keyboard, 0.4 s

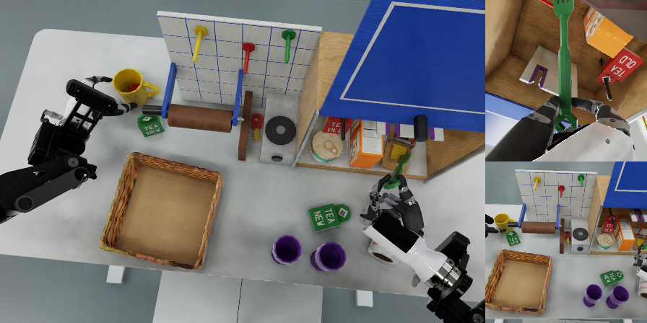R 268 606 183, 4 -26 97, -86 48 16, 11, tips -3 147 195, -4 162 211, -19 118 166, -41 124 160, -62 131 156. L -257 717 403, 61 57 56, -68 0 74, 76, tips 12 101 205, 11 192 211, 27 115 170, 49 119 164, 70 124 158. Camera 757, 1 95 32, 100 -1 0

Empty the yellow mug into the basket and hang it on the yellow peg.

R> d1 f13 w3 x11 L> d9 f8 w8 z5
